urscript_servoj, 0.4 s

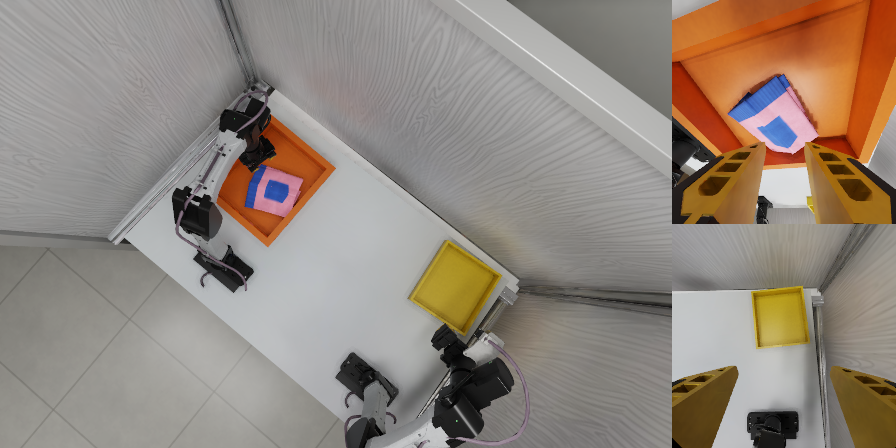R joints -14 76 98 -83 -5 -11, 275 -358 319, 50 -2 -86, -2 -100 1, 94. L joints 17 109 96 -83 6 -59, 328 391 138, -6 -12 -99, 97 -23 -3, 37. Camera 235 24 1254, 8 6 -100, 63 -78 0
servoj([-0.2362, 1.3260, 1.7130, -1.4428, -0.0939, -0.1906]) # right
rq_move(0) # right
servoj([0.2927, 1.9017, 1.6788, -1.4421, 0.1027, -1.0369]) # left
rq_move(155) # left

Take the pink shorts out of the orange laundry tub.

servoj([0.3113, 2.0826, 1.8035, -1.4786, 0.0877, -1.3742]) # left
rq_move(156) # left
